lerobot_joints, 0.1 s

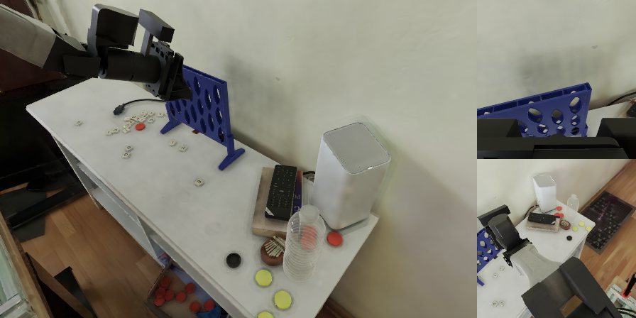R joints -9 112 67 18 -4 5, 526 -70 233, 89 -7 -46, -13 -99 -11, 27. Camera 206 -599 585, 49 54 -69, 71 -70 -5
{"j1.pos": -9.4, "j2.pos": 111.9, "j3.pos": 67.0, "j4.pos": 17.7, "j5.pos": -4.5, "j6.pos": 4.7, "grip.pos": 37}

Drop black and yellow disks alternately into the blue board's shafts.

{"j1.pos": -4.1, "j2.pos": 106.0, "j3.pos": 61.6, "j4.pos": 29.3, "j5.pos": -3.0, "j6.pos": 4.4, "grip.pos": 26}
